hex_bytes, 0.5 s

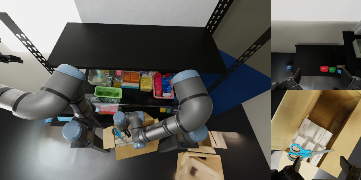R -67 1048 226, 6 100 -5, 63 -8 -77, 87. L -747 601 552, 0 88 48, 100 0 0, 88. Camera 1015, 2 86 51, 100 -2 0

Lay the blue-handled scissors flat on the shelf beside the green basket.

6F275F9BD7A882FE62000800800800800800800000
